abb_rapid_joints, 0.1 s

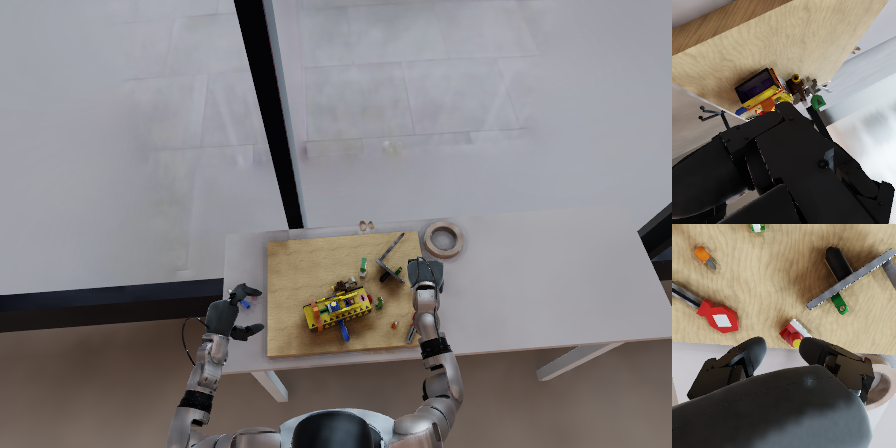R joints -33 -31 15 19 -64 16 27, 382 -219 90, 9 -5 -100, 98 16 8, 30, tips -12 57 127, -13 96 125, -47 34 57. L joints -4 58 -12 -4 -9 -3 7, 313 175 153, 23 -88 -42, 89 2 46, 63, tips 31 40 121, 33 113 127, 51 33 44. Camera -41 -21 1173, 49 0 -87, -3 -100 -2
T_ROB_R: MoveAbsJ [-32.9,-31.3,14.7,19.1,-63.6,15.9,27.4], vmax, fine, tool0;
T_ROB_R: g_MoveTo 30.4;
T_ROB_R: Set_thumb [-11.8,57.4,127.0];
T_ROB_R: Set_index [-12.6,96.0,124.7];
T_ROB_R: Set_middle [-47.3,34.5,56.9];
T_ROB_L: MoveAbsJ [-4.2,57.5,-11.8,-4.2,-8.5,-3.4,7.4], vmax, fine, tool0;
T_ROB_L: g_MoveTo 63.0;
T_ROB_L: Set_thumb [31.0,40.1,121.4];
T_ROB_L: Set_index [33.0,113.5,127.4];
T_ROB_L: Set_middle [51.0,33.2,44.4];

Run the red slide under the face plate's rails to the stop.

T_ROB_R: MoveAbsJ [-36.5,-30.4,17.7,24.7,-67.0,16.5,26.8], vmax, fine, tool0;
T_ROB_R: g_MoveTo 27.2;
T_ROB_R: Set_thumb [-11.8,57.3,127.1];
T_ROB_R: Set_index [-12.8,96.8,124.8];
T_ROB_L: MoveAbsJ [-1.4,58.3,-9.1,-5.3,-12.5,-0.9,7.1], vmax, fine, tool0;
T_ROB_L: g_MoveTo 60.8;
T_ROB_L: Set_thumb [31.0,40.0,121.4];
T_ROB_L: Set_index [32.9,113.0,127.4];
